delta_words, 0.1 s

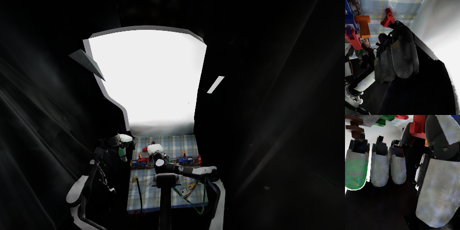R -190 1101 532, -79 61 -5, 5 -2 -100, 18, tips 53 100 64, 60 57 69, 27 85 -6, 44 78 -15, 57 75 -29. L -319 1043 547, 57 70 -43, 30 31 90, 90, tips 32 -132 74, 37 -16 84, 19 -77 4, 34 -75 -9, 48 -74 -22. Camera 1183, -2 77 64, 100 3 0

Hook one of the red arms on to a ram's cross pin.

R right 0 tipaway 0 close 18t500500500i500500500 L right 0 tipaway 0 open 5t500501500i500499500
